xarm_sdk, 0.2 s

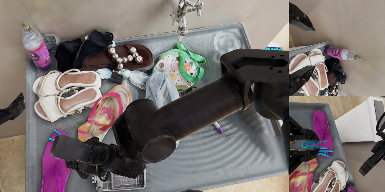R 274 176 80, 26 62 -74, 92 -39 0, 24. L 481 336 135, 79 -21 -57, -26 -97 -1, 103. Camera 155 -17 769, 36 -6 -93, -18 -98 0
right.set_servo_cartesian([274.3, 175.8, 79.8, -179.9, -42.0, 67.2])
right.set_gripper_position(198)
left.set_servo_cartesian([481.1, 336.0, 134.9, -179.4, -54.9, -15.5])
left.set_gripper_position(850)

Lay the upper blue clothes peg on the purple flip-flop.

right.set_servo_cartesian([287.3, 203.0, 70.2, -180.3, -42.1, 67.7])
right.set_gripper_position(62)
